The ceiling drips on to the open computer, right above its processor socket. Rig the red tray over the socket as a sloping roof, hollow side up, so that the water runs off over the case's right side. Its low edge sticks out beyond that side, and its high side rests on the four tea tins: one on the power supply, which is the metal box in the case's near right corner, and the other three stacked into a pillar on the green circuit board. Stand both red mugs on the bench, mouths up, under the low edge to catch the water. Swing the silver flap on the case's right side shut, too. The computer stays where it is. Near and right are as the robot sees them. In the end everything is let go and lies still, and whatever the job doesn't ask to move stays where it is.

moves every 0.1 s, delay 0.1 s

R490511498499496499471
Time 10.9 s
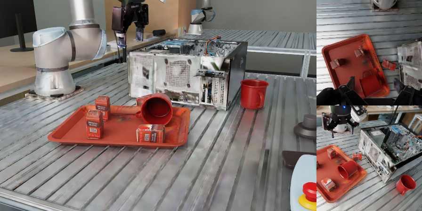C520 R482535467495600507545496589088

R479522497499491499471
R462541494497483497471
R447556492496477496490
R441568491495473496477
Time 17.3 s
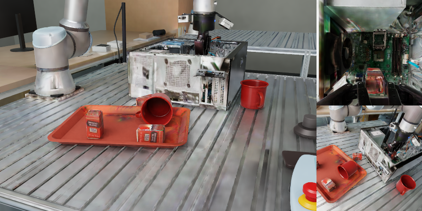C520 R540564516500600500537500593038

R500521501
R499511500
R499507500
R499505500
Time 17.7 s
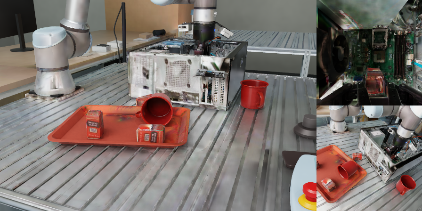C520 R541567516500600500537500593038

R499503500
R499502500
hold
hold
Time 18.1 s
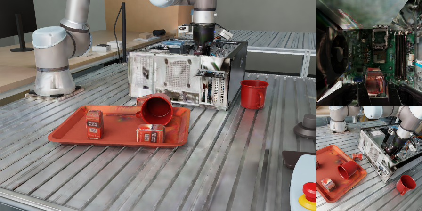C520 R540568516500600500538500593038

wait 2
R501505500
R501510500
R501513500
R500513500
R500512500
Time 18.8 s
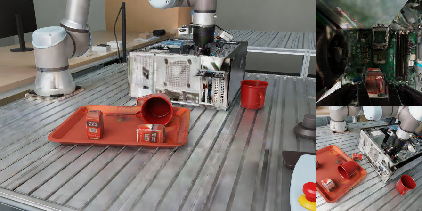C520 R540570516500600500538500593038

R500510500
R500507500
R500505500
R500503500
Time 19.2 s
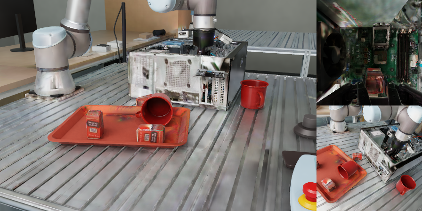C520 R540572516500600500538500593038

hold
hold
hold
hold
R500500500500500500521
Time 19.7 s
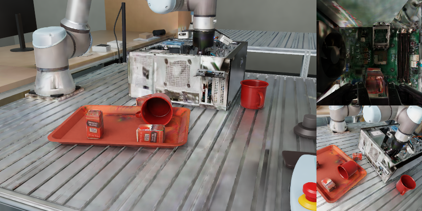C520 R540573516500600500538500593038

R500501500500500500521
R500500500500500500521
R500500500500500500521
R500486500500500500521
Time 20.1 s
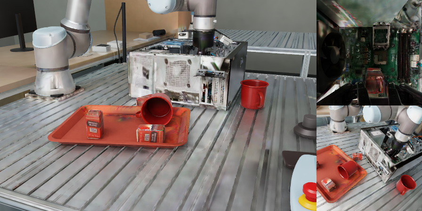C520 R540573516500600500538500593051

R500472500500500500507
R499448498500499500500
R499426496500498499500
R490413489500496499500
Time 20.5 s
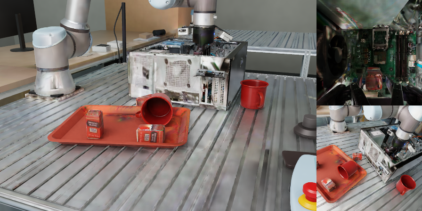C520 R540566516499600500538500593059

R483405481500495499500
R468411467500494499500
R456420455500494499500
R443439443500494499500
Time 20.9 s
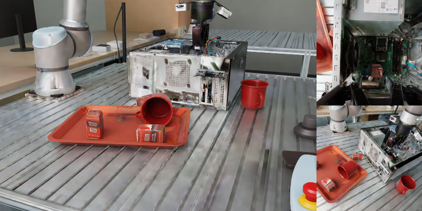C520 R535545510500600500534500594059

R435456435500494500500
R429474430500494500500
R425487427500493500500
R424498426500493500500
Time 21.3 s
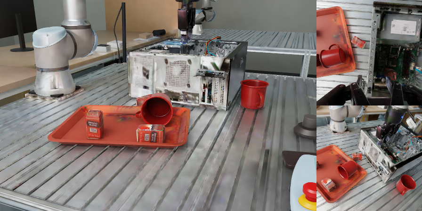C520 R520535494500600500529500596059

R423504425500493500500
R423511425500493500500
R423515425500494500500
R424520426500494500500
